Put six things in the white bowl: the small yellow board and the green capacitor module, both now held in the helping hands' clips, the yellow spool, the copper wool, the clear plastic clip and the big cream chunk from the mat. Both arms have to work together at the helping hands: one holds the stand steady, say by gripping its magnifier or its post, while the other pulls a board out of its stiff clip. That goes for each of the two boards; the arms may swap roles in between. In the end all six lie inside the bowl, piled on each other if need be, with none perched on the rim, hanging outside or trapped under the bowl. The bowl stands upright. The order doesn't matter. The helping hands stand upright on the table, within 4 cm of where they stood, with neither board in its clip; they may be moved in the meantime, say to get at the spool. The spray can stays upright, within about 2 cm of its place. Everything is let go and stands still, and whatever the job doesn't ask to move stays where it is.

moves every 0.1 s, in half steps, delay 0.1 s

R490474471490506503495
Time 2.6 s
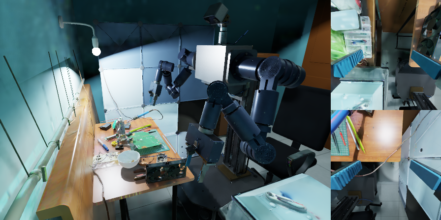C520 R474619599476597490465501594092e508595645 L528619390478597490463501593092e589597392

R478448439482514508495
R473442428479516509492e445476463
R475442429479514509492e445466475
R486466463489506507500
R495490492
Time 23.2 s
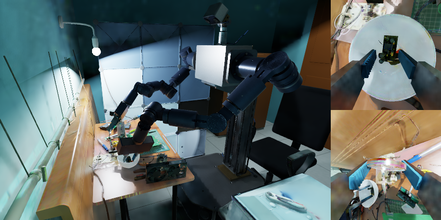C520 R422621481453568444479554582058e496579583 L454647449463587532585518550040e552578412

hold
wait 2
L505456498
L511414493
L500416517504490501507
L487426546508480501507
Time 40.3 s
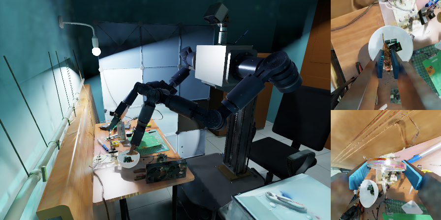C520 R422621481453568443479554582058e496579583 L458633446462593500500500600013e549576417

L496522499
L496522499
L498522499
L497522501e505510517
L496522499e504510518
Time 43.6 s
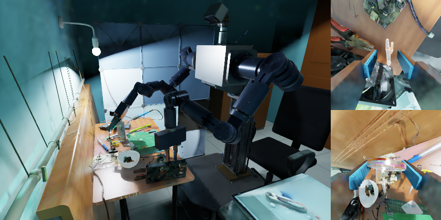C520 R422621481453568443479554582058e496579583 L511644442505600493580500560038e559584407

hold
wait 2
L502510501
L504520500
L507522498e522530521
L507522498e526536527
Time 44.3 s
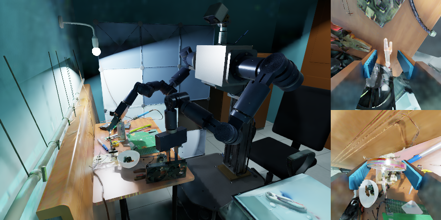C520 R422621481453568443479554582058e496579583 L511647442505600492581501559038e560586407

L508522503
L504520501
L501516498
L501514498e517522523
L500510500e517524528
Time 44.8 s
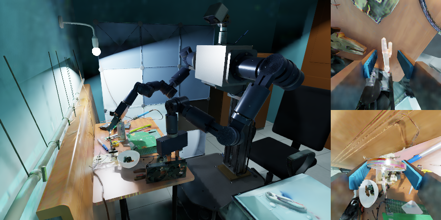C520 R422621481453568443479554582058e496579583 L512652442505600492581501559038e564591411

L503508503
L500504500500500500462
L500500500500500500462
L500500500500500500481
L500500500500500500483
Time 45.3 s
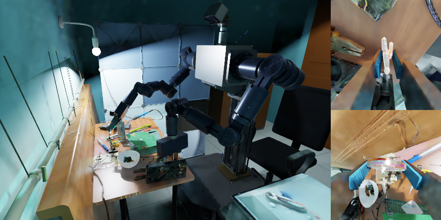C520 R422621481453568443479554582058e496579583 L513653442505600493580500559018e565593414

L500500500500500500483
L500500500500500500483
L470476502502496511490
L440452506502492522490
L433448507502492524490e486494520
L431448507500492523490e485494522
L433446507502492524490
L431444507502494524490
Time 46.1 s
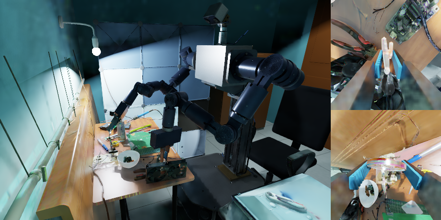C520 R422621481453568443479554582058e496579583 L496640444484599494574516565018e563591416

L463470503500496513490
L491492501
hold
hold
L490500503e496496500
L460498511502498505490e481482499
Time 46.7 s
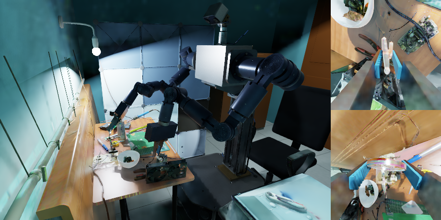C520 R422621481453568443479554582058e496579583 L490636444479597493572520567018e558587417

L423494518501498513490e468464501
L399490518500496517490e456450503
L387484516502494518490e451440505
L387478507501494520490e452436508
L397474501499494519490e460440509
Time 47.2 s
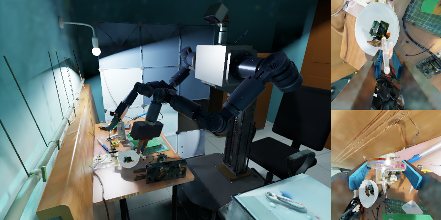C520 R422621481453568443479554582058e496579583 L463634448464593493564530570018e550577418

L419476496501494515490e469450508
L451482495501496509490e482468504
L482492498e493488502
hold
hold
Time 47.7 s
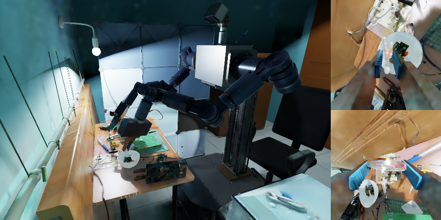C520 R422621481453568443479554582058e496579583 L452631447458590492560534572018e544569419

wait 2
L500508500
L497518501
L497520501
L497518501e509524527
L497520501e512528530
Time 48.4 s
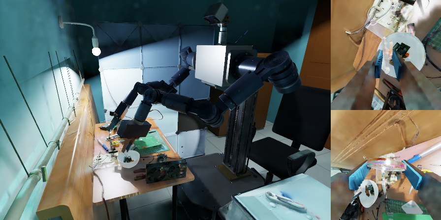C520 R422621481453568443479554582058e496579583 L450633447457590492560535572018e545570420

L499522504
L497520501
L497520501
L497510501500500500514
L500502500500500500512
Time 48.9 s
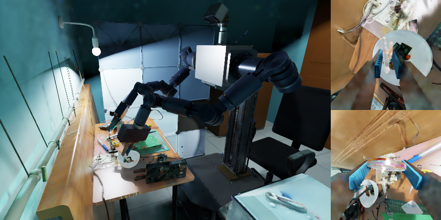C520 R422621481453568443479554582058e496579583 L450638447458590492560534573025e546573424

Le504506508
hold
hold
hold
L520468497505496498500
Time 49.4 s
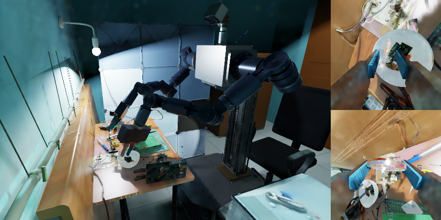C520 R422621481453568443479554582058e496579583 L450638447458590492560534572030e547574424

L542438496510490497500
L559438490515486495500
L569446487517484494500
L571448486517482494500
L571446488520482492500
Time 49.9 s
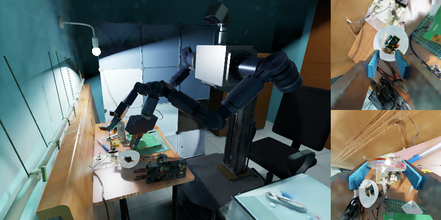C520 R422621481453568443479554582058e496579583 L466621446462593500551521584030e551578418

L571446488520482492500
L571446486517482494500
L540472491510490497500
L508496496
hold
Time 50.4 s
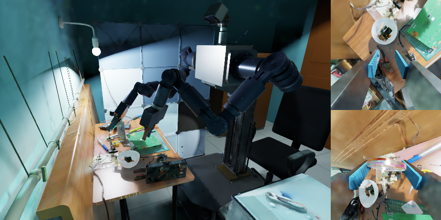C520 R422621481453568443479554582058e496579583 L479611444466594507541508591030e555582414

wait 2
L506500489501498498500e504502489
L522502463504494500500e517504455
L543500437509492499500e536506415
L561498422510492497500e547498396
L569492423507492498500e554492394
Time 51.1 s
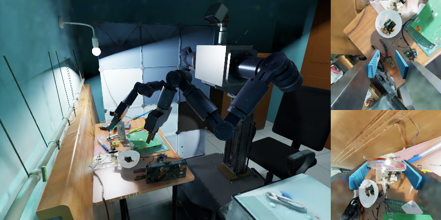C520 R422621481453568443479554582058e496579583 L487611432466594511536503593030e560582402

L565492439503494497500e550486412
L544494461e533488446
L516498485e513496481
L503500497
hold
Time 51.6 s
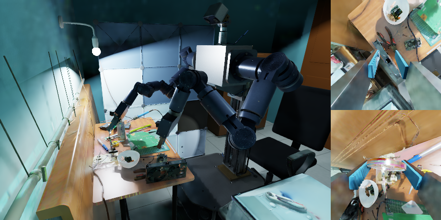C520 R422621481453568443479554582058e496579583 L497610423467594511534501594030e568580387

hold
hold
R500500500500500500519
R500500500500500500519
R500502500500500500512
hold
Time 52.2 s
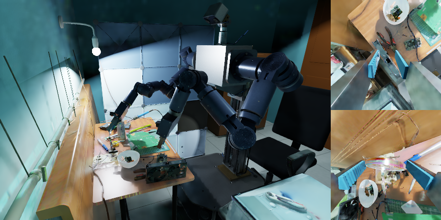C520 R422621481453568444479553582077e496580584 L497610423467594511534501594030e568580388

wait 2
R512482515
R525464531
R538454535505498498488
R550450533512494496488
R559444530519490494475
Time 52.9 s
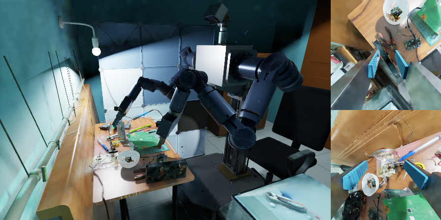C520 R431612488456571446478550584066e494580587 L497610423467594511534501594030e568580388

R568440529522488491477
R569438527524488492472
R569438526524488494476
R538464512512494496493e501480475
R506492502e507498488
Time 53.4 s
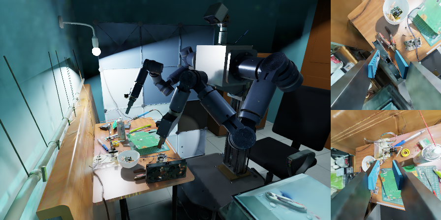C520 R447597494465583457472535590024e491573583 L497610423467594511534501594030e568580388

R500500500
hold
hold
R499528515508496501500e500506506
R492596557529488496500e498516523
R488660607547480488500e494524538
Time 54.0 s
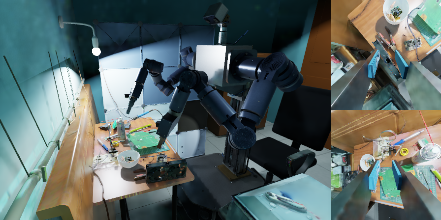C520 R446607500468588464468526591023e491574584 L497610423467594511534501594030e568580388

R496682637551476483500e495530547
R505660636546478481500e499528544
R507600596531488486500e500516528
R505536538511496493500e500506511
R502506505
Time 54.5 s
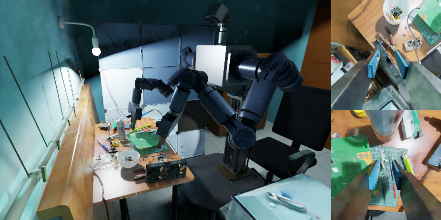C520 R447640527484598492455500589023e491579592 L497610423467594511534501594030e568580388

hold
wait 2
R500510500e502504501
R498530499e508510501
R500532500e508510501
R502516501e504506501
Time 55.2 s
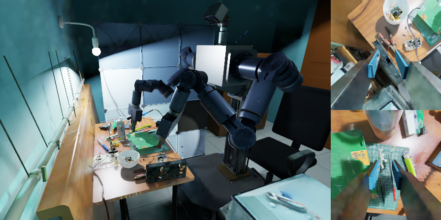C520 R447645527485598492455500589023e491580592 L497610423467594511534501594030e568580388

hold
hold
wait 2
R498512499
R496522499
R496524499
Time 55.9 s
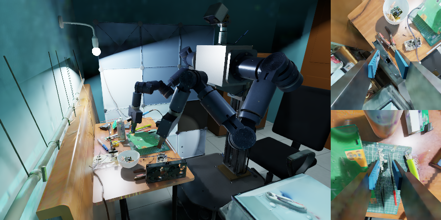C520 R446647527485598492455500589023e492581592 L497610423467594511534501594030e568580388

R498526499
R498520499
R498516499
R498512499
R500508500
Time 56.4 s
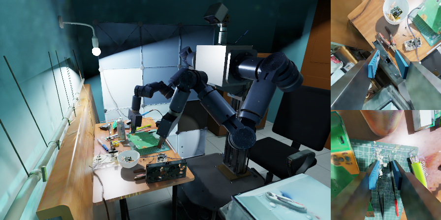C520 R446652527485598492455500589023e493582592 L497610423467594511534501594030e568580388

R500502500502500501478
R500502500502500501478
R500500500500502500494
R504500501
hold
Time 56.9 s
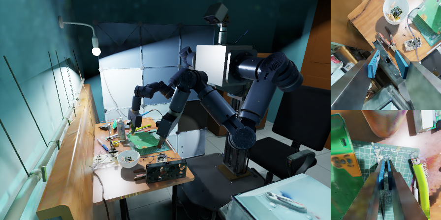C520 R446652526484598492455500589006e493582591 L497610423467594511534501594030e568580388

hold
R502482501
R506464502
R507444481493492506496
R506428462486486514496
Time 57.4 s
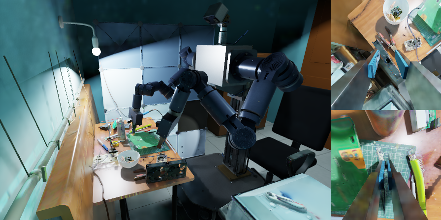C520 R447645524483598490453501588006e493582592 L497610423467594511534501594030e568580388

R506424455486486516496
R506424455486486516496
R508424454486484516496
R507424453486484516496
R507422453486484516496
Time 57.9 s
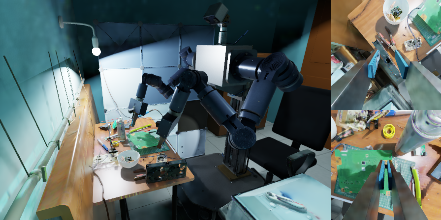C520 R449624512471592473440505580006e492581593 L497610423467594511534501594030e568580388

R507422453486486516496e503496486
R503456475493492508496e507502488
R502492494
hold
hold
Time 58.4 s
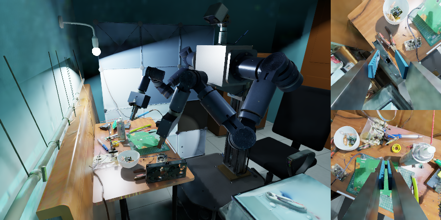C520 R450614506467588465435505576006e492580591 L497610423467594511534501594030e568580388

hold
R500502496497500501496e502502501
R497508480497500503496e505504498
R494516459493500506496e509502488
R492524442490498509496e512504485
R492530429490494511496e516506480
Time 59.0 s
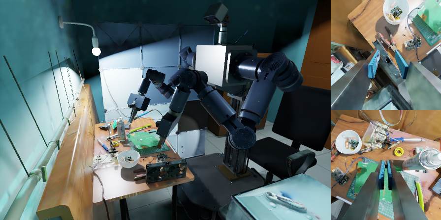C520 R448618498463584461434506575006e494581589 L497610423467594511534501594030e568580388

R494532417486492514496e519506477
R498532412486492516496e522506476
R505532410486488516496e524506475
R512530411485484518496e524506475
R519528415485482518496e524506477
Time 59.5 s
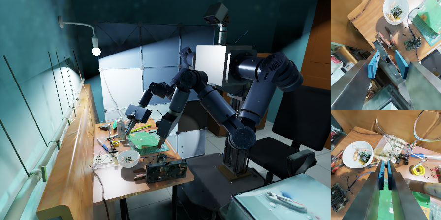C520 R448626474456571446426504567006e499582583 L497610423467594511534501594030e568580388

R527524421487480517496e524504477
R533520429488480515496e524502477
R534516438489482513496e522502480
R531514450492484510495e519502484
R528508465495486507496e513500488
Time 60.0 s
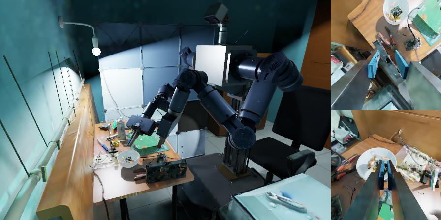C520 R455632456458559431415500553006e505583578 L497610423467594511534501594030e568580388

R518504481497492503495e507502494
R507502492e503500497
hold
hold
hold
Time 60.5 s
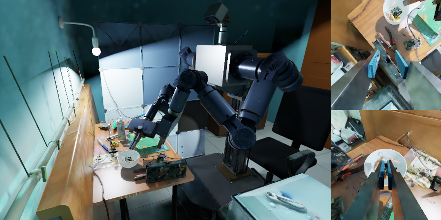C520 R458632454459558429413500550006e507583576 L497610423467594511534501594030e568580388

hold
R497510497
R495520492
R497522490
R497522490
R497522490
R497520490
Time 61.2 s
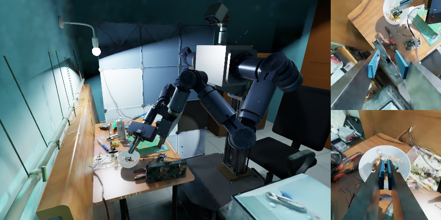C520 R456638452459558429413500550006e509582573 L497610423467594511534501594030e568580388

R498512493499500502514
R501502498499500502513
Re493496502
hold
hold
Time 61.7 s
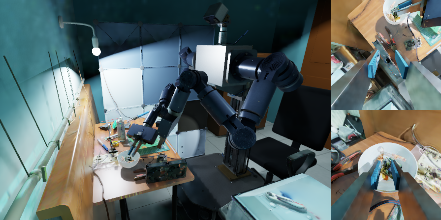C520 R456640451459557429413499549019e510582572 L497610423467594511534501594030e568580388

hold
R510468519500504500509
R520436537501510498509
R523438553501520498527
R531446560499524497526
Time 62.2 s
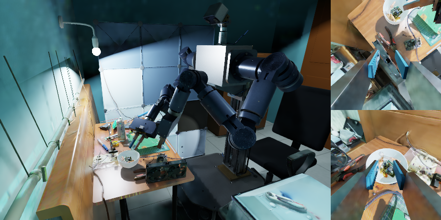C520 R460629457454557432417500556045e507585578 L497610423467594511534501594030e568580388

R520474537501512498508
R503498510
hold
hold
hold
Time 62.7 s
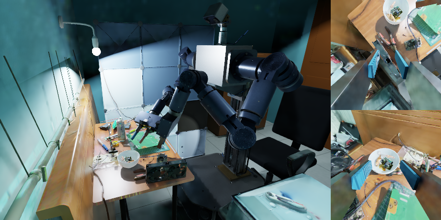C520 R463626462451558435421501561053e507588581 L497610423467594511534501594030e568580388

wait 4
R498504506500504500500e503500499
R486514520501514496500e501500498
R473526539505524493500e497496497
R462532556505534491500e494496498
R455532569503542491500e494494498
R449530579503546492500e494494498
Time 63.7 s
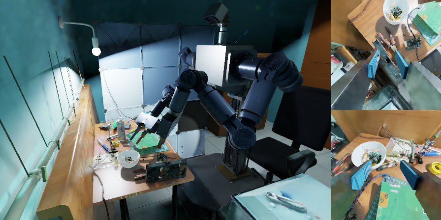C520 R455633474440564452440505580053e507587581 L497610423467594511534501594030e568580388

R448522588501548496500e494494498
R452514589500548500500e494494498
R459508583499546502500e495494496
R465502570497538503500e497494497
R476498553499528504500e496498499
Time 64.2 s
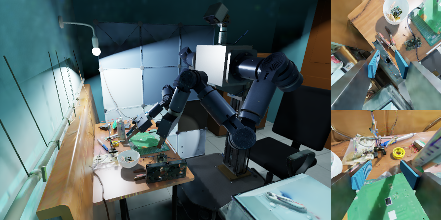C520 R443636497425564481481507598053e505586581 L497610423467594511534501594030e568580388

R486498533499518504500e499498497
R494498511499506502500e500500500
hold
hold
hold
